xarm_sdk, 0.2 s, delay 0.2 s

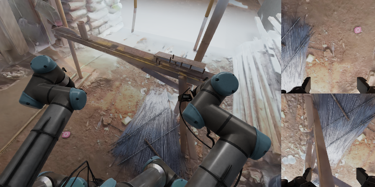R 378 -304 731, 50 0 -87, -2 100 -1, 87. L 435 320 682, 33 0 -94, 23 97 8, 88. Camera -88 -45 1284, 67 0 -74, 2 -100 2
right.set_servo_cartesian([378.2, -304.4, 730.7, -179.4, 29.9, -178.6])
right.set_gripper_position(847)
left.set_servo_cartesian([434.6, 320.5, 682.3, 175.4, 18.7, 165.0])
left.set_gripper_position(850)

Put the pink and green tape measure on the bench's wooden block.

left.set_servo_cartesian([521.9, 369.1, 600.8, 180.3, 10.3, 147.0])
